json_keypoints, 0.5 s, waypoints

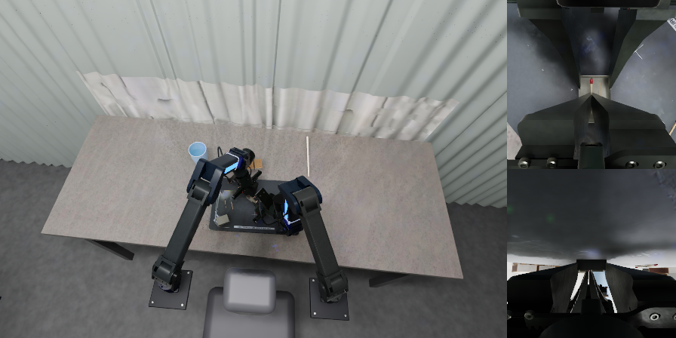R 364 -3 15, 55 65 -53, -77 64 0, 32. L 383 15 22, -29 -34 -89, -77 64 1, 1. Camera -100 -21 1161, 48 3 -88, 6 -100 0
{"right": {"points": [298.9, -80.4, 79.1, 384.2, -19.1, 15.5, 344.5, 14.1, 15.3]}, "left": {"points": [418.3, 55.3, 129.6, 375.4, 21.4, 22.3, 391.3, 8.1, 22.1]}}

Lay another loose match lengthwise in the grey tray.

{"right": {"points": [298.7, -80.6, 79.2, 380.0, -16.0, 15.6, 348.4, 10.5, 15.4]}, "left": {"points": [419.9, 55.4, 132.5, 378.9, 21.8, 24.4, 394.4, 9.0, 24.4]}}
